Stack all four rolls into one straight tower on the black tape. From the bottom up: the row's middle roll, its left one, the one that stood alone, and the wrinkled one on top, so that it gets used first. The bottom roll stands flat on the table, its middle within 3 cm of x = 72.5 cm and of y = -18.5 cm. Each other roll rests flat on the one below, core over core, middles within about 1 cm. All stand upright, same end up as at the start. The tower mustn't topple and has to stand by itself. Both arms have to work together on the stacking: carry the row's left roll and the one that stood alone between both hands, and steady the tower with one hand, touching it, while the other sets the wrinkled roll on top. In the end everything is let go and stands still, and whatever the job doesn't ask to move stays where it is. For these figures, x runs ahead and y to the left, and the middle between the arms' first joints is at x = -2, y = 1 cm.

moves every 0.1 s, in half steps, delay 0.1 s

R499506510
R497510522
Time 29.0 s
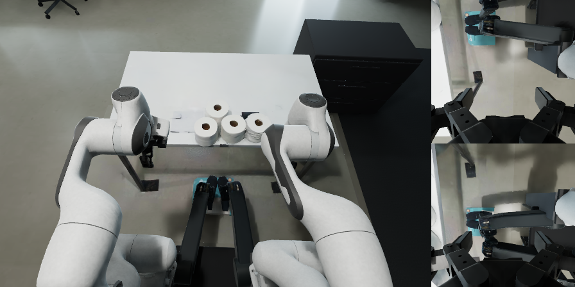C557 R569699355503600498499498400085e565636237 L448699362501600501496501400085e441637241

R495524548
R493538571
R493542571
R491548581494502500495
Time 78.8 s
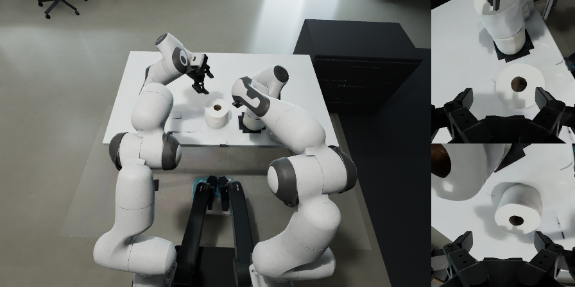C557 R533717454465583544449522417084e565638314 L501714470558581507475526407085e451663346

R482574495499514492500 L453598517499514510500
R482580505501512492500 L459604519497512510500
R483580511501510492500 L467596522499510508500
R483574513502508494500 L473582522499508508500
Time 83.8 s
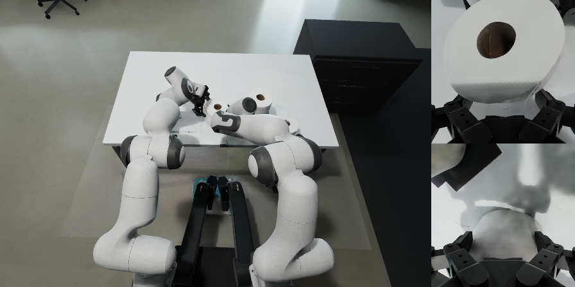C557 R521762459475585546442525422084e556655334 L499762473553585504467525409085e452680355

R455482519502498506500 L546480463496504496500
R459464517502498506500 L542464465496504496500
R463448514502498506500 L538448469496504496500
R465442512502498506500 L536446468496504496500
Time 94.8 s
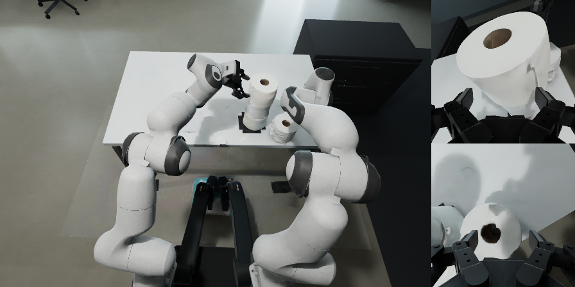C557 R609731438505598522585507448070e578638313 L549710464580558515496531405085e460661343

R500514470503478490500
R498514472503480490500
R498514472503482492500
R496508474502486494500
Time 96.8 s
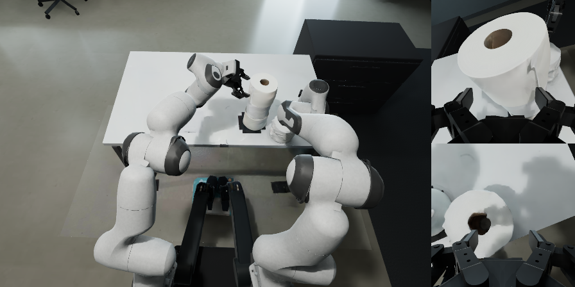C557 R609736432511596525593499462070e576636309 L549710464580558515496531405085e460661343

R500502506
R500502506
R502502506
R502502506
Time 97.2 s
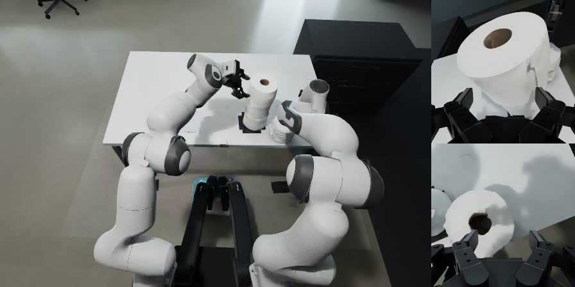C557 R609736432510596525592500462070e576636309 L549710464580558515496530405085e460661343

R502502506
R500502506
R500502506
R500502506
R500502506
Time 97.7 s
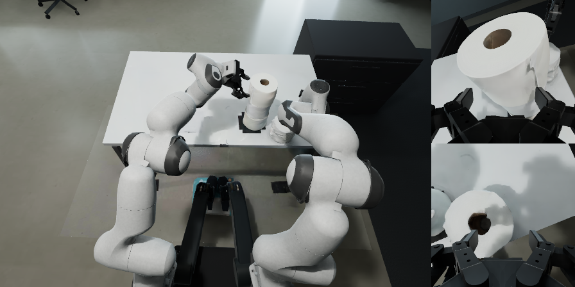C557 R610736432510596525592500462070e576636309 L549710464580559515496531405085e460661343

R500502506
R500502506
R498502504
hold
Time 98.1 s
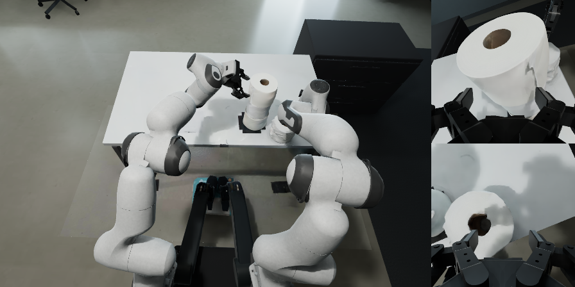C557 R610736433510596525592500462070e577636309 L549710464580559515496530405085e460661343

hold
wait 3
R502506502 L502500500
R502514504
R503534510 L504500500
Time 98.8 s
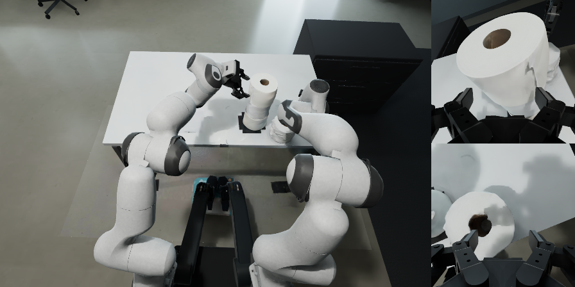C557 R610737433510596525592500462070e577637310 L549710464580559515496530405085e460661343

R505550516 L506500502
R505564516 L508500501
R505566516 L508500501
R505558512 L508500503
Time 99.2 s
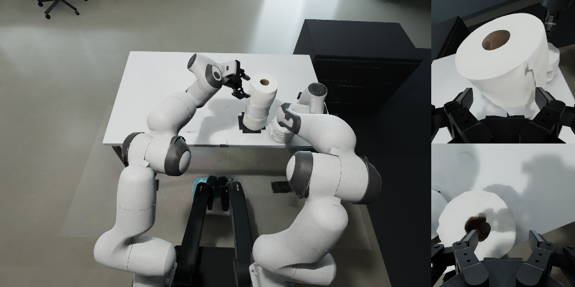C557 R610743434510596525593500462070e578638313 L550710463580559515495530405085e460661343

R503546508 L508500503
R502534506 L506500506
R502524504 L506500506
R502520502 L505500508
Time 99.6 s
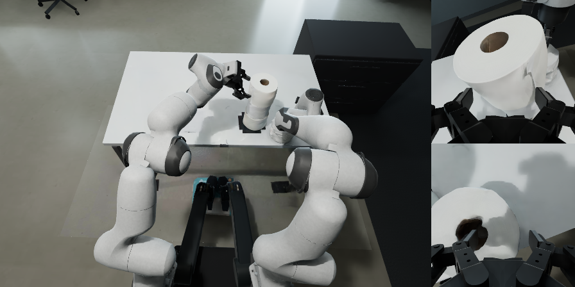C557 R610751435509596525593501462070e579641317 L551710463580559514495530405085e460661343

R502512502 L505500508
R502512500 L507500508
R502514500 L507500508
R502514500 L509500509
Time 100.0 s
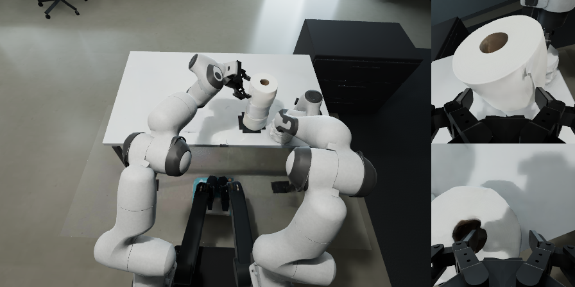C557 R610753436509596525593501462070e579642318 L551710462580559514495530405085e460661343

R502514500 L509500509
R502512498 L511500509
R502508498 L509500509
R502506498 L509500509
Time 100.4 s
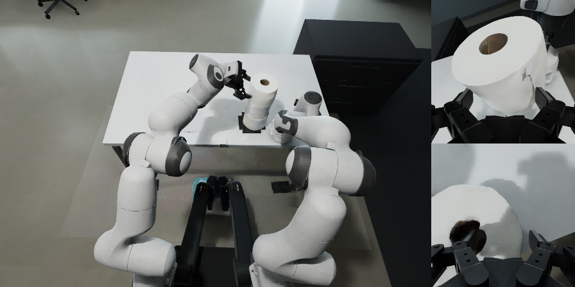C557 R610755436509596525593501462070e580642319 L552710462580559514495531405085e460661342

R502504498502502498460 L507500512
R502502498502502498460 L507500512
R502502496500502498460 L507500512
R502502496500502498460 L507500510
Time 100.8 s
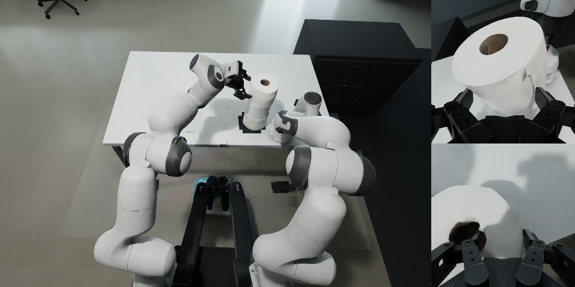C557 R610755436509596526593501462046e580643320 L552710462580559515495531405085e461661342

R502502494500502498462 L505500510
R500504494500502498466 L503502508
R500504494500502498466 L503504508
R500504494500500498466 L500506506
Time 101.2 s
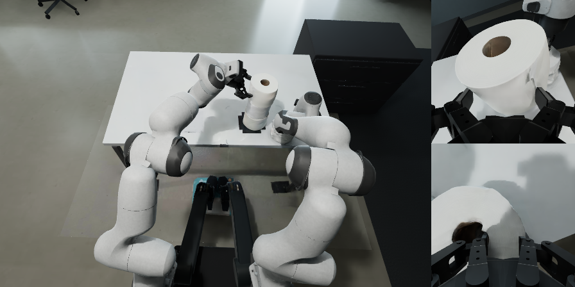C557 R610755436509596526592501462034e580643320 L553709463580558515496530405085e461661343

R500504494 L500506504
R500504494 L500504502
R500504494
R500504494
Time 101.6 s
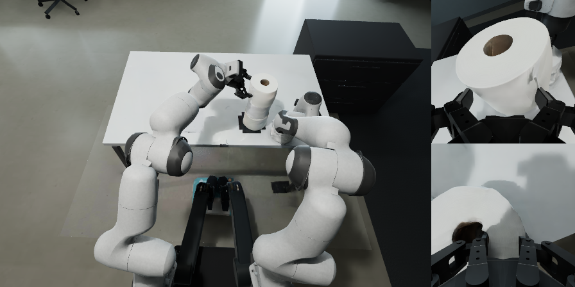C557 R610755436509596526592501462034e580643320 L553710464580558515496530405085e461662343

R500504494
R500504494
R500504494
R500504494
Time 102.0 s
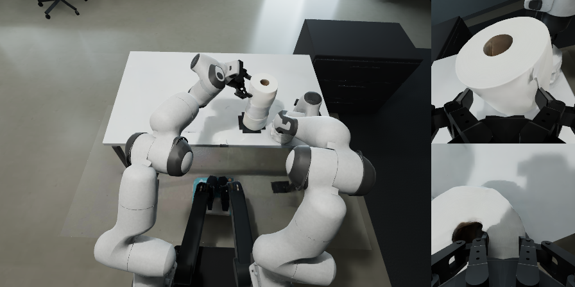C557 R610755436509596526592501462034e580643320 L553710464579559516496531405085e461662343

R500504494
R500504494
R500504494
R500504494
R500504494 L502500498
R500504494 L506500498
R500504494 L506500498
R500504494 L506500498
R500504494 L504498498
R500504494
R500504494
R500504494
R500504494
R500504494
R500496494
R500490494
R500464494
R500436494
R500406494
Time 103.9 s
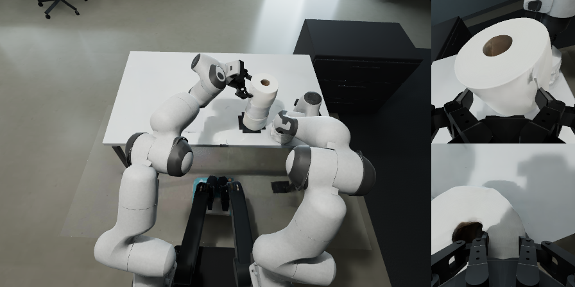C557 R610755437509596526592501462034e580642319 L553710463580559515496530405085e462662343

R499380492
R500368494
R498366494
R496370494
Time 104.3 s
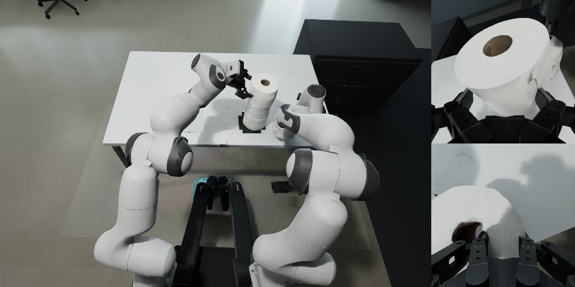C557 R611743436510596526592501461034e578639315 L553710463580559515496531405085e462662343

R496374494498498500490
R494404496
R494404496
R492402497
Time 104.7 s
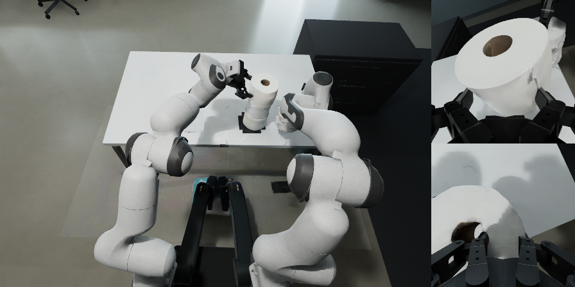C557 R611728436511596526592500461033e577636309 L553710463580559515496531405085e462662343

R492390497
R492406497
R492400497
R490396495
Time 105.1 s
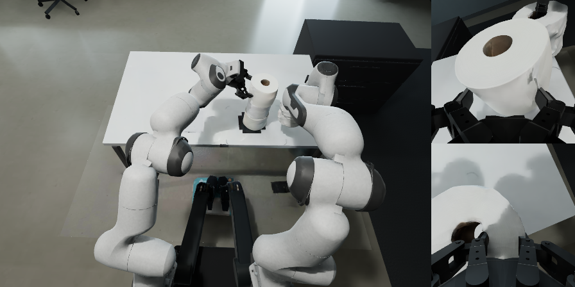C557 R612717436512596525592499460033e576635307 L553710463580559515496531405085e462662343

R490386495
R490404497
R488398497
R488396495498494504490
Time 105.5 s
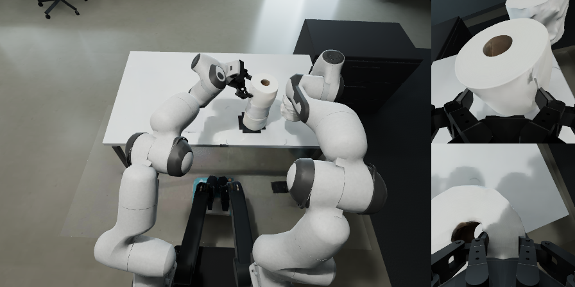C557 R612706436512596525592499460033e575634305 L553710463580559515496531405085e462662343

R488386495498494504490
R488404495498494504490
R482400499498494504490
R476398502498494504490
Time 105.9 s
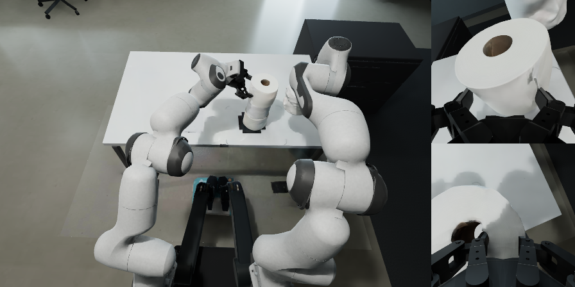C557 R612694436512596524591499459033e575634304 L553710463580559515496531405085e462662343

R472392504498492504490
R455392517500494504490
R442400528500494504490
R438418532500494504490
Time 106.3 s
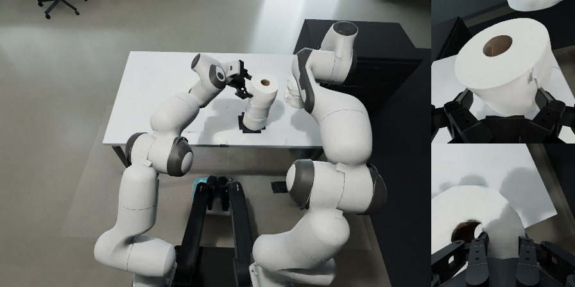C557 R610681436512596524592499460033e575634305 L553710463580559515496531405085e462662343

R427442545
R421458551
R417468556
R414476558
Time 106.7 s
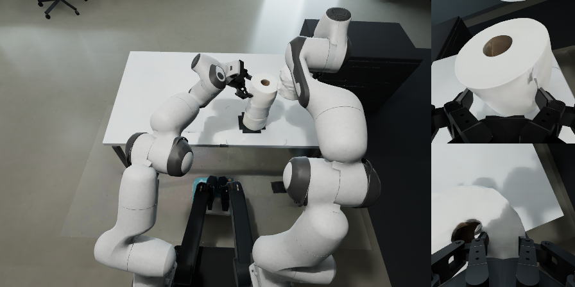C557 R599674441510596525592500461033e574636309 L553710463580559515496531405085e462662343

R414480558
R415482556
R437480542
R446482536
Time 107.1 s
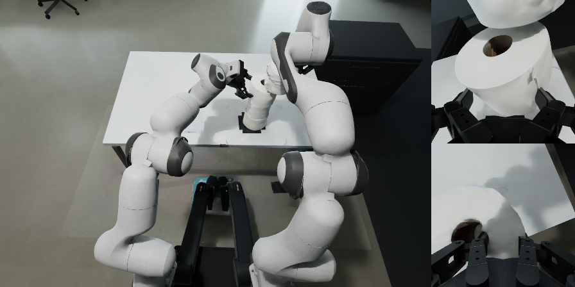C557 R587675449509597524592501461033e572640316 L553710463580559515496531405085e462662343

R456482529
R458482525
R459482523
R465482518
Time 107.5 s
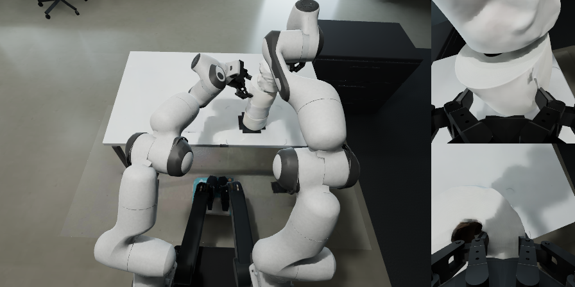C557 R580676453509597524592501461033e571643321 L553710464580559515496531405085e462662343

R471484514
R477484512
R479486509
R480486507
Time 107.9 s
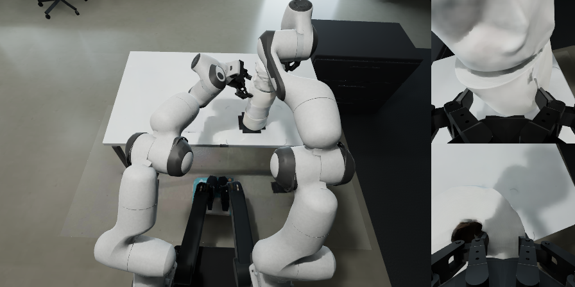C557 R576677456509597524592501461033e570645324 L553710464580559515496531405085e462662343

R482484505
R484486503
R488486501
R490484501
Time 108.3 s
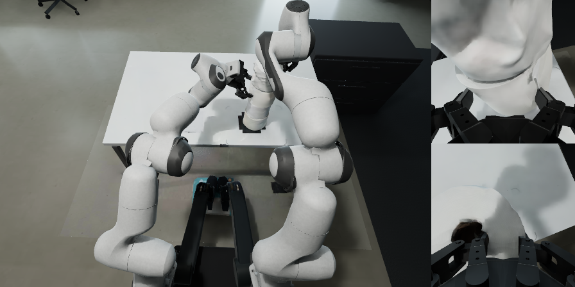C557 R575678457509597524592501461033e569645325 L553710464580559515496531405085e462662343

R492482501
R492480501
R492480501
R492478501
R492480499
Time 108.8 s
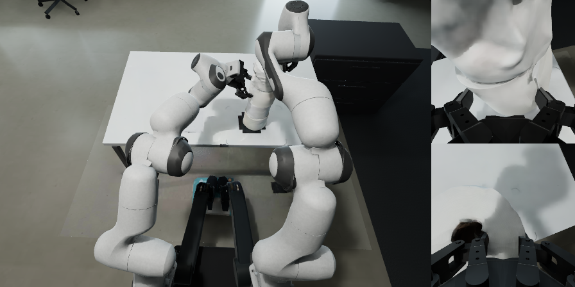C557 R575678457509597524592500461033e569646325 L553710464580559515496531405085e462662343

R494484498
R496492498
hold
hold
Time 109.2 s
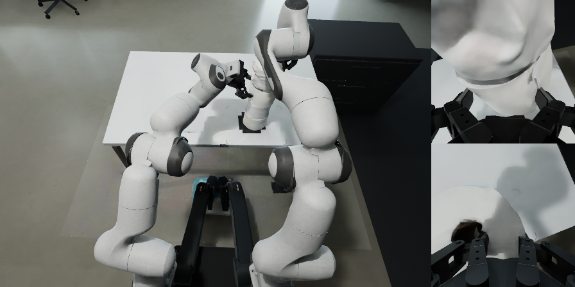C557 R574676457510596525592500462033e569646325 L553710464580559515496531405085e462662343

R502506502
R502504502
hold
hold
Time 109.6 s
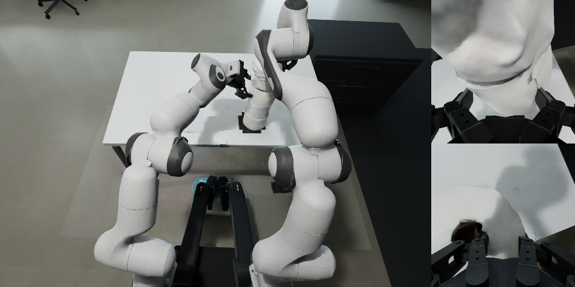C557 R574676457510597524592500462033e569646326 L553710464580559515496531405085e462662343

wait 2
R500504498
R500508498
R500516498
R500520498
R500524498
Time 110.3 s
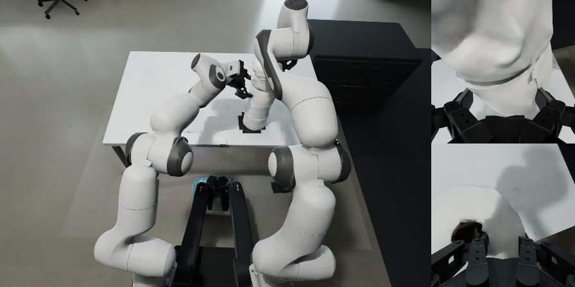C557 R574677457510597524592500462033e569646326 L553710464580559515496531405085e462662343

R500524498
R500524498
R502518496
R502512496
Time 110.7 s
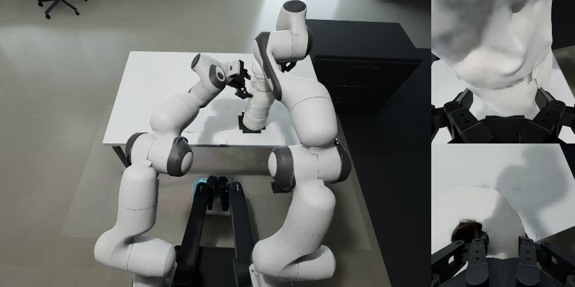C557 R574679457510597523592500462033e569646326 L553710464580559515496531405085e462662343

R502508494
R504508494
R504508494
R502508494
R503508492
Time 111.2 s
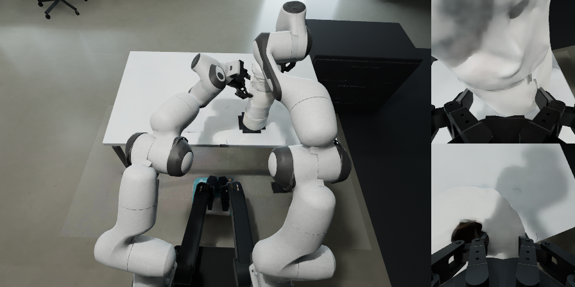C557 R574680458510597524592500462033e569646326 L553710464580559515496531405085e462662343

R503508488
R503506488
R501506490
R501504492
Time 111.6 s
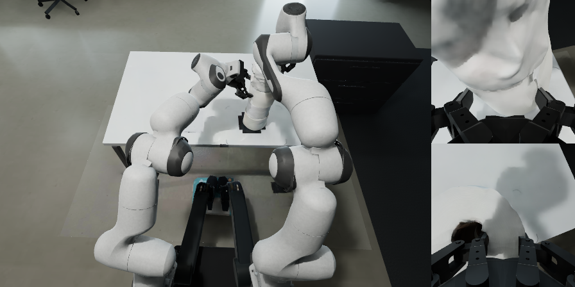C557 R574680458510596525592500462033e569645324 L553710463580559515496531405085e462662343

R500504494
R500504496
R500504498
hold
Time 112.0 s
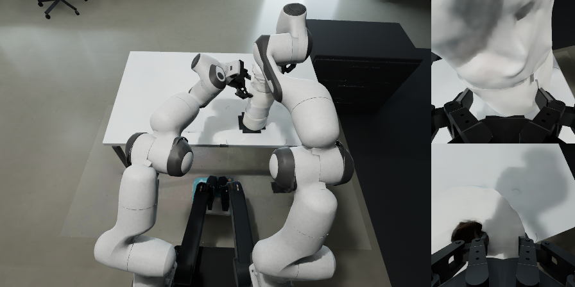C557 R574680457510596525592500462033e569644324 L554710463580559515496531405085e462662343

hold
R498502498498500500528
R498502500498500500528
R498502500498500500528
R498500502498500500521
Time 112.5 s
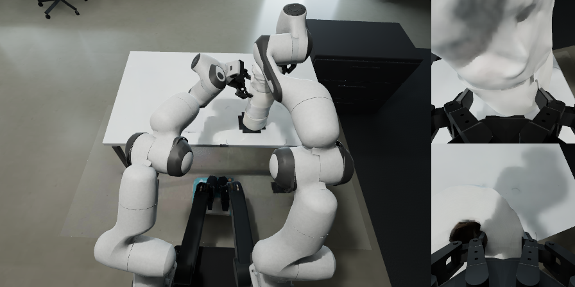C557 R574681456510597524592500462047e569644324 L553710464580559515496531405085e461662343

R498498504500500500508
R496496506
R497496508
R497496508
R497496508
R497496508
R499498508
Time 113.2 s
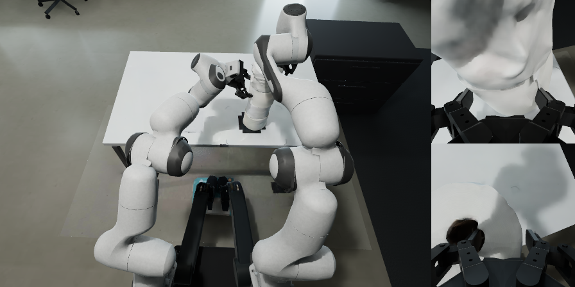C557 R574681456510597523592500461061e569644324 L553710464580559515496531405085e461662343

R498500506
R500496506 L500502500
R502490504 L498502500
R504472500 L490500499
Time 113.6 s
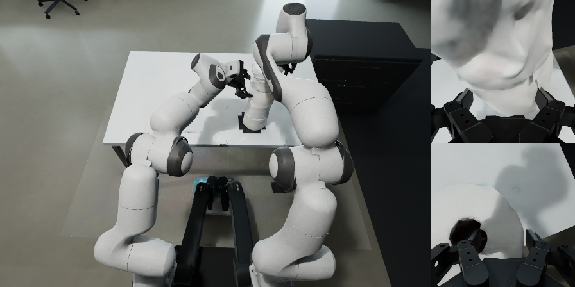C557 R574680456510597524592500462061e569645324 L553710464580559515496531405085e461662343

R506456498 L484498499
R507438491500498500509 L468488496
R509432487500498500509 L455482493
R509440487500498500509 L451476489
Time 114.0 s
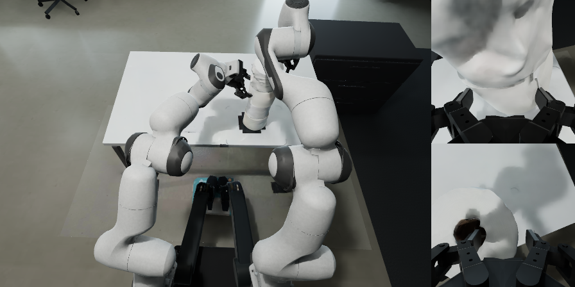C557 R574674455510597523592500461066e569646325 L552710464579559516496531405085e461662343

R509442485500496500511 L441468482
R509442481500496500511 L436460476
R509452483500494500515 L442464476
R507460487 L452468475
